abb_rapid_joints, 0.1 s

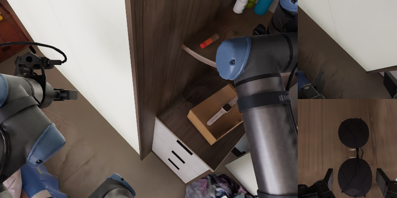R joints -81 -81 -83 -90 67 53, 503 -386 486, 30 -34 -89, -75 -66 0, 68. L joints -45 -54 -111 -84 70 40, 379 284 414, 48 -1 -88, 0 -100 1, 88. Camera 61 7 996, 47 -1 -88, 1 -100 2
T_ROB_R: MoveAbsJ [-81.1,-81.3,-82.9,-90.1,67.4,53.4], vmax, fine, tool0;
T_ROB_R: g_MoveTo 67.7;
T_ROB_L: MoveAbsJ [-45.2,-54.0,-111.5,-83.6,69.9,40.0], vmax, fine, tool0;
T_ROB_L: g_MoveTo 87.6;

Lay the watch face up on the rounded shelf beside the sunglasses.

T_ROB_R: MoveAbsJ [-79.7,-80.0,-79.1,-95.2,67.1,54.5], vmax, fine, tool0;
T_ROB_R: g_MoveTo 68.2;
